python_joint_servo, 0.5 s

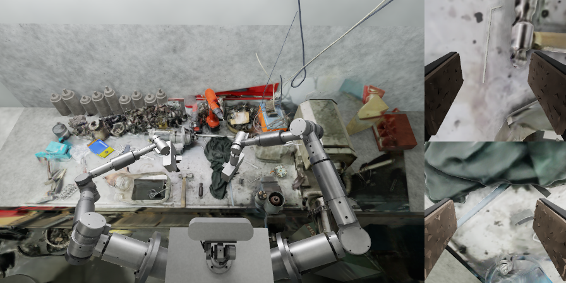R joints 12 86 -29 -69 120 45 12, 456 -82 120, 5 2 -100, 82 -57 3, 60. L joints 38 73 -39 -75 -69 70 31, 534 227 82, 3 -23 -97, -99 -12 0, 50. Camera -159 18 1373, 56 0 -83, 0 -100 0
right.servo_j([0.218, 1.501, -0.499, -1.210, 2.099, 0.782, 0.203])
right.gripper.move(0.060)
left.servo_j([0.670, 1.278, -0.689, -1.308, -1.199, 1.219, 0.548])
left.gripper.move(0.050)

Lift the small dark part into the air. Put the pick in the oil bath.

right.servo_j([0.063, 1.404, -0.458, -1.171, 2.049, 0.815, -0.354])
left.servo_j([0.629, 1.324, -0.694, -1.208, -1.250, 1.212, 0.720])
